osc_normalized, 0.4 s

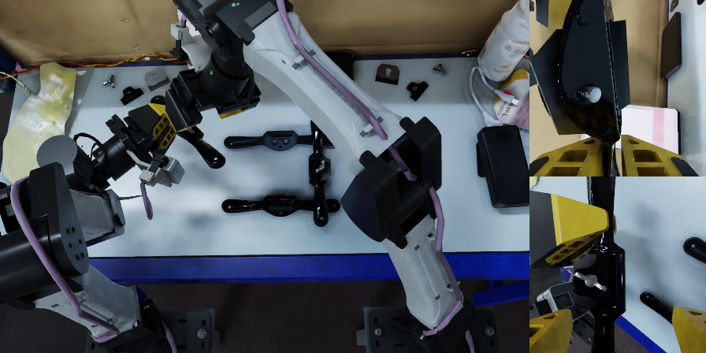R 308 124 177, -14 42 -90, 46 -77 -44, 66. L 335 187 131, 67 -75 -3, -21 -15 -97, 10. Camera -17 8 838, 33 3 -94, -1 -100 -4

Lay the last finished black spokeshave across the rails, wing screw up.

[0.000, 0.000, 0.000, 0.001, -0.002, 0.003, -0.40, -0.001, -0.005, -0.005, 0.008, -0.005, -0.002, 1.00]
